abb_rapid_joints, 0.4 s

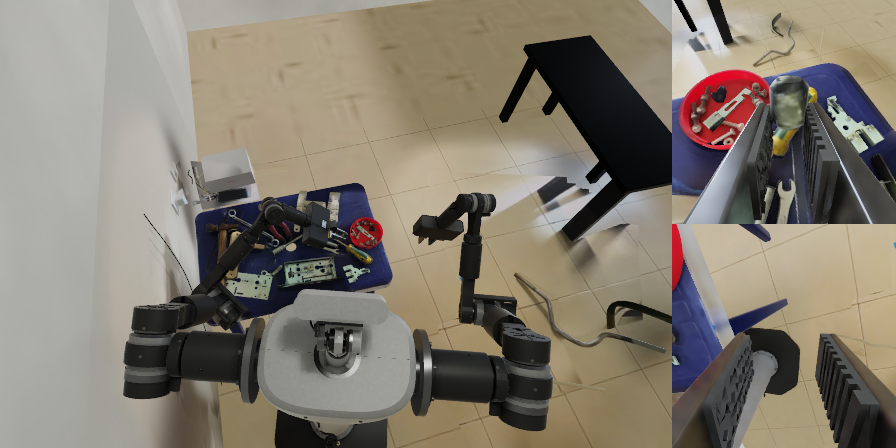R joints -62 82 90 -103 22 126 10, 517 -285 117, 6 18 -98, 3 -98 -18, 32. L joints -113 -93 129 -98 -51 77 42, 504 14 131, 0 -82 -58, -100 1 0, 15. Camera -171 3 1401, 49 2 -87, 7 -100 2
T_ROB_R: MoveAbsJ [-62.0,82.2,89.7,-102.9,22.3,125.9,9.7], vmax, fine, tool0;
T_ROB_R: g_MoveTo 31.5;
T_ROB_L: MoveAbsJ [-112.5,-92.6,128.7,-98.5,-51.3,76.8,42.1], vmax, fine, tool0;
T_ROB_L: g_MoveTo 15.4;

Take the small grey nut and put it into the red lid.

T_ROB_R: MoveAbsJ [-56.2,92.2,75.4,-91.1,39.1,109.4,31.2], vmax, fine, tool0;
T_ROB_R: g_MoveTo 31.9;
T_ROB_L: g_MoveTo 9.8;
